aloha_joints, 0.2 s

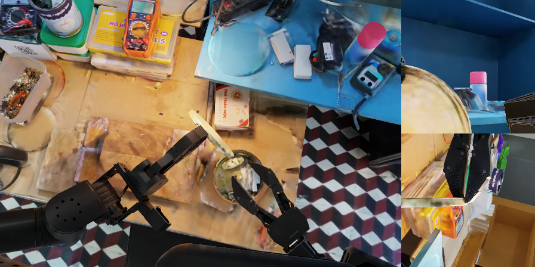R joints 27 -61 47 -126 0 -14 -25, 244 -52 224, 72 67 -21, 70 -67 25, 43. L joints -12 69 -77 -128 -51 25 36, 314 55 269, 72 -69 12, 6 -11 -99, 8. Camera 157 38 931, 23 3 -97, 11 -99 0
[-0.214, 1.207, -1.347, -2.236, -0.897, 0.438, 0.635, 0.07, 0.472, -1.072, 0.819, -2.205, 0.005, -0.239, -0.439, 0.40]

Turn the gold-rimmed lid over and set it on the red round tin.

[-0.214, 1.205, -1.347, -2.235, -0.897, 0.438, 0.636, 0.00, 0.469, -1.070, 0.818, -2.205, 0.004, -0.240, -0.438, 0.41]
